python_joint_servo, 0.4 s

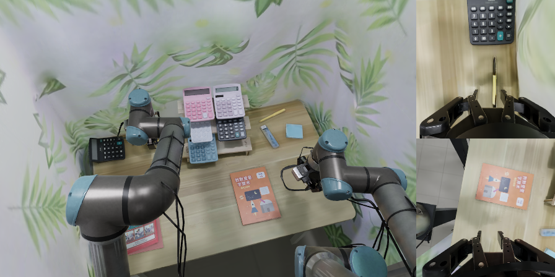R joints 72 -113 137 -114 -90 63, 323 -267 128, 0 1 -100, 99 16 0, 42. L joints 75 -53 84 -122 -90 80, 704 256 30, 1 0 -100, 100 -8 1, 58. Camera -23 191 1201, 50 -13 -86, -25 -97 0
right.servo_j([1.264, -1.964, 2.384, -1.992, -1.566, 1.104])
right.gripper.move(0.042)
left.servo_j([1.313, -0.921, 1.468, -2.123, -1.570, 1.392])
left.gripper.move(0.058)

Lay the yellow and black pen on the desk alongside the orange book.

left.servo_j([1.314, -0.900, 1.474, -2.143, -1.567, 1.392])
left.gripper.move(0.018)
